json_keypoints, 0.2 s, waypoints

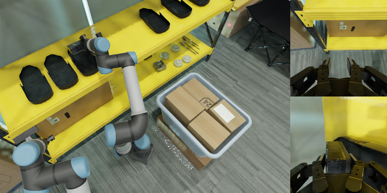R 516 -545 644, 77 -30 -57, -50 29 -82, 47. L 370 72 618, 43 -24 -87, -49 -87 0, 35. Camera -183 142 1503, 19 -48 -86, -93 -38 0
{"right": {"points": [424.4, -509.0, 711.7, 532.9, -554.4, 670.8, 499.9, -535.4, 616.3]}, "left": {"points": [317.7, 100.4, 722.4, 356.4, 47.5, 618.2, 383.1, 95.5, 618.3]}}

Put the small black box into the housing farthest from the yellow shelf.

{"right": {"points": [429.7, -511.2, 689.2, 541.7, -557.0, 651.3, 497.9, -535.3, 584.9]}, "left": {"points": [317.4, 100.8, 722.4, 356.2, 48.1, 618.1, 382.8, 95.9, 618.2]}}
